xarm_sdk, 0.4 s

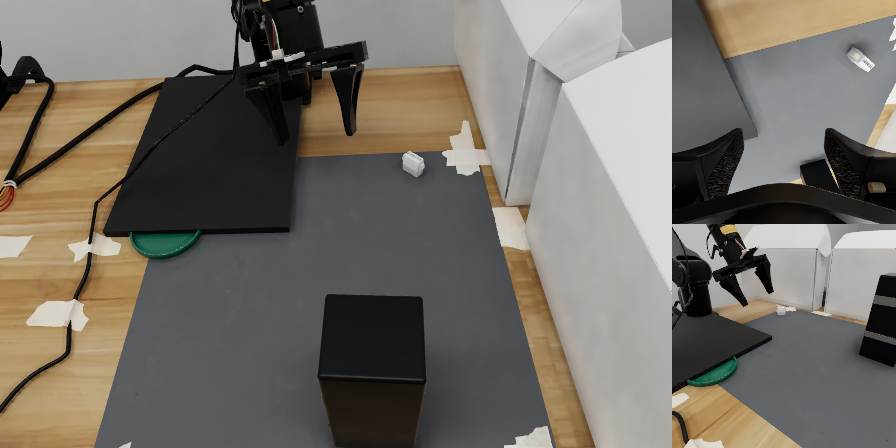R 191 61 87, 46 16 -87, 13 96 24, 75. Camera 628 121 447, -63 -7 -77, -2 100 -7
arm.set_servo_cartesian([191.1, 61.4, 86.7, 164.5, 25.1, 165.6])
arm.set_gripper_position(637)

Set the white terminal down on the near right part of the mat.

arm.set_servo_cartesian([181.1, 129.1, 71.6, 168.3, -2.3, 147.6])
arm.set_gripper_position(535)
